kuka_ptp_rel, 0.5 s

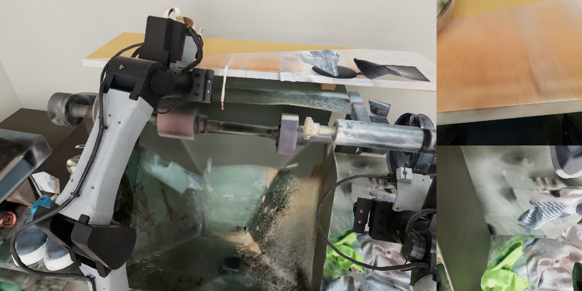R joints -18 51 64 -48 -16 -11, 273 -270 312, 83 2 -56, 2 -100 -1, 98. L joints -11 99 136 -65 -6 -4, 426 162 479, 89 -7 -46, -7 -100 2, 77. Camera -155 -6 776, 77 14 -62, 19 -98 1

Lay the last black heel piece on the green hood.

R: GRIP(98.2)
L: PTP_REL {A1 -5.50, A2 -14.95, A3 -15.29, A4 3.06, A5 -5.38, A6 -1.40}
L: GRIP(77.8)
